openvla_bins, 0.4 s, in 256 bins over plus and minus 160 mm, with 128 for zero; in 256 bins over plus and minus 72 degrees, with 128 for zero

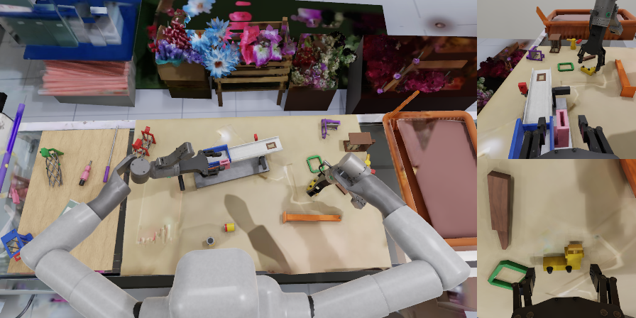R 278 91 1150, -21 25 94, -59 73 -33, 72. L -63 9 1059, 93 -12 34, 25 89 -39, 44. Camera 1125, -1 -40 -92

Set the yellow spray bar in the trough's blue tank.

127 129 132 128 128 128 254 128 128 128 128 128 128 157
